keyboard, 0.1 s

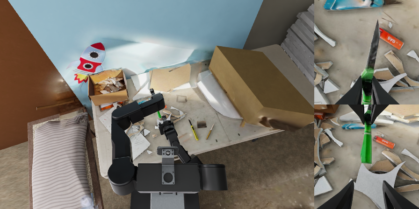R 15 1233 520, -29 59 76, 93 -1 36, 42. L -34 1216 642, -7 98 16, 93 0 36, 13. Camera 1355, -2 88 48, 100 2 0

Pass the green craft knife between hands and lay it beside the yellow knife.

R> a4 w6 L> x13
